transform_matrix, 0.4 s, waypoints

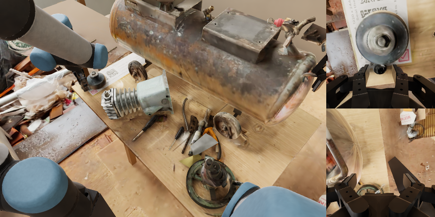R 329 -313 307, -1 1 -100, -66 -75 0, 85. L 469 488 22, 0 -1 -100, -66 -75 0, 42. Camera -112 -17 729, 60 16 -79, 25 -97 -1
right matrix: 0.753 -0.658 -0.013 0.329 -0.658 -0.753 0.007 -0.313 -0.014 0.003 -1.000 0.307; gripper: 0.085
left matrix: 0.753 -0.658 0.000 0.469 -0.658 -0.753 -0.006 0.488 0.004 0.005 -1.000 0.022; gripper: 0.042

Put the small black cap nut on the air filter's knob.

left matrix: 0.753 -0.658 0.000 0.469 -0.658 -0.753 -0.006 0.488 0.003 0.004 -1.000 0.022; gripper: 0.012
